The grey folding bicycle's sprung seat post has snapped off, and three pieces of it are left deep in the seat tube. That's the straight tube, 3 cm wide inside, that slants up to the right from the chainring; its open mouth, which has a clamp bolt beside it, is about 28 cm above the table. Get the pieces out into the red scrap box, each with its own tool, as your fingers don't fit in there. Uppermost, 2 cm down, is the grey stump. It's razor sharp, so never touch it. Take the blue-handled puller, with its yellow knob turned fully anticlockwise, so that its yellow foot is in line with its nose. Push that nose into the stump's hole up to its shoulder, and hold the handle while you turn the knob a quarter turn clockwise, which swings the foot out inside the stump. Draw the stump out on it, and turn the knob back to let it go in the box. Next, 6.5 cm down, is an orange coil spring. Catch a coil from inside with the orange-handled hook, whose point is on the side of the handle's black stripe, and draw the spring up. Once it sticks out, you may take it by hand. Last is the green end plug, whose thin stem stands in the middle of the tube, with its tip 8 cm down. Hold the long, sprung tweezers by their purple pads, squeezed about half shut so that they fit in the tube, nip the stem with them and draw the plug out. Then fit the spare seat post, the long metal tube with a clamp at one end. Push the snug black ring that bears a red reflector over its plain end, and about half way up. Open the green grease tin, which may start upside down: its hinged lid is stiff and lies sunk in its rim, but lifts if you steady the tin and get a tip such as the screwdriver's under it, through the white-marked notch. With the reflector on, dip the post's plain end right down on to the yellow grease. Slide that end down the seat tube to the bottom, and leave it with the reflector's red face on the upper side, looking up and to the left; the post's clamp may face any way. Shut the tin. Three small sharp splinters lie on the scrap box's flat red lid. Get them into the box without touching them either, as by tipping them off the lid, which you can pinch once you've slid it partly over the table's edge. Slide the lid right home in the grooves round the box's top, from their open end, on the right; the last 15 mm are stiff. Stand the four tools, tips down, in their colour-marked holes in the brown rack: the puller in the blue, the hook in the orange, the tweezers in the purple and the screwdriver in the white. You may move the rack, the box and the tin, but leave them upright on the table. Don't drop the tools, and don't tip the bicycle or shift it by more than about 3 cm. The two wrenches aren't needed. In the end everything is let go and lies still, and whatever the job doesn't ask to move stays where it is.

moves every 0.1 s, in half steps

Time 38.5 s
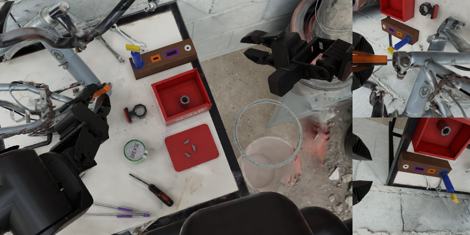C576 R545715351436564544465426557032e646645272 L458681308503566575433446551018e403615210

hold
L504498500
L507496499
L507494499
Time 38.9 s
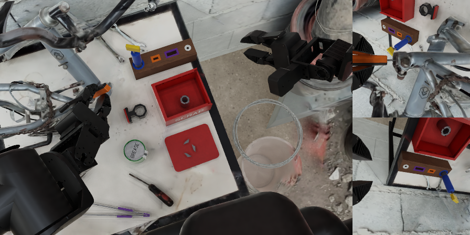C576 R545715351436564544465426557032e646645272 L458681308503566575433446551018e403615210

L506494501
L504496500
L504496500
L509490500
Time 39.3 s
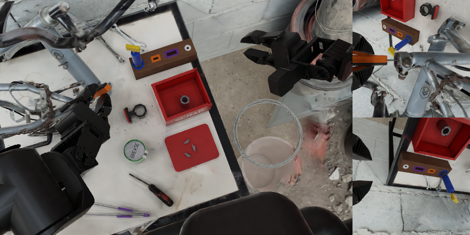C576 R545715351436564544465426557032e646645272 L459681308503566575433446551018e403614211

L513486501
L515482502
L515480502
L527466501
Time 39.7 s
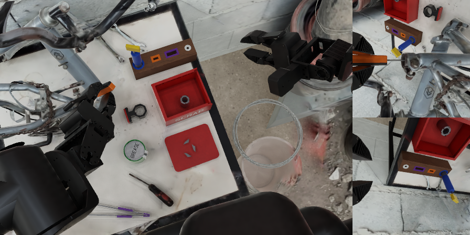C576 R545715351436564544465426557032e646645272 L462678308503567575433446551018e405611212

L537452500
L545442502
L546438503
L549436502
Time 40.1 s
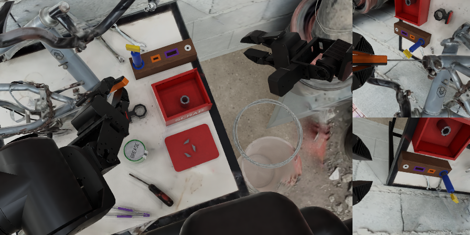C576 R545715351436564544465426557032e646645272 L471667307504567574433446551018e411602215

L549436502
L548438504
L546438503
L540444502
